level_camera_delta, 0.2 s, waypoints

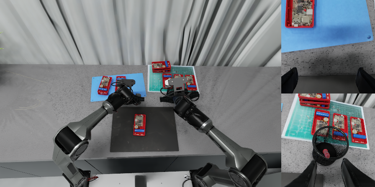R 189 647 442, 10 65 76, 97 -22 6, 31. L -53 743 463, 0 86 52, 100 1 -2, 80. Camera 821, 2 83 56, 100 -2 0

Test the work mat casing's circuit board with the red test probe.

R500500500500500500499 L490505533500501501499
